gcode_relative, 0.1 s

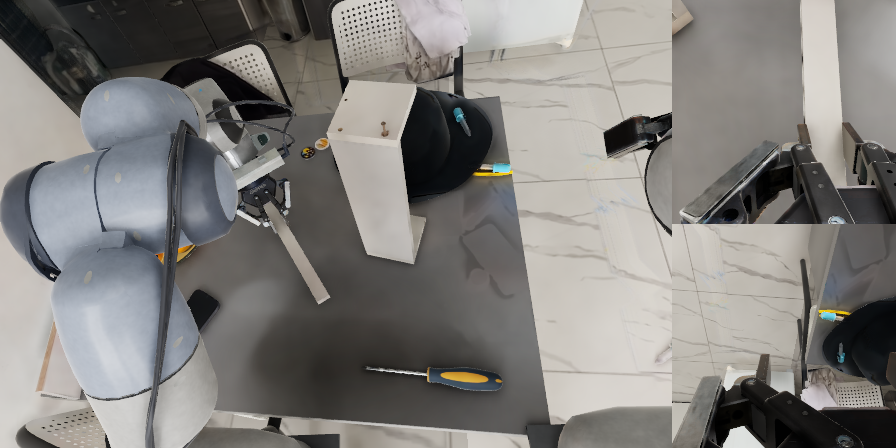R 346 -323 385, 45 0 -90, 1 100 0, 88. L 508 281 66, -45 -24 -86, -47 88 -1, 29. Camera -12 -15 868, 52 17 -83, -2 -98 -21

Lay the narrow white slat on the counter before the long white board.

T2 G91 G1 X-8.7 Y-6.6 Z-0.3 A0.0 B0.1 C3.3 S0.4
